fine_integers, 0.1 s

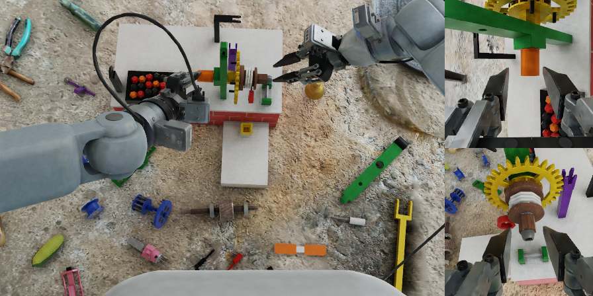R 520 -105 247, 0 77 -63, 99 -8 -10, 33. L 496 58 257, 64 -39 -66, -71 4 -71, 34. Camera 104 12 1201, 26 0 -97, -1 -100 0
52029,-10494,24672,-17854,-15636,-7362,3325,49624,5781,25729,-16626,20516,-11252,3430

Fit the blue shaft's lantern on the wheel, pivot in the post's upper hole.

52060,-11214,25413,-17881,-15661,-7361,3418,49645,5777,25749,-16625,20512,-11258,3539
